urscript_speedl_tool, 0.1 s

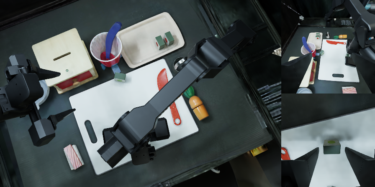R -12 820 52, 1 100 -1, -98 0 -19, 58. L -173 557 128, 71 61 34, 43 0 -90, 86. Camera 870, 0 98 22, 100 0 0

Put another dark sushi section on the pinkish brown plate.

speedl(in_tool([0.000, -0.005, 0.057, 0.00, 0.00, 0.00]), a=5) # right
rq_move(84) # right
speedl(in_tool([0.000, 0.000, 0.000, 0.00, 0.00, 0.00]), a=5) # left
rq_move(0) # left
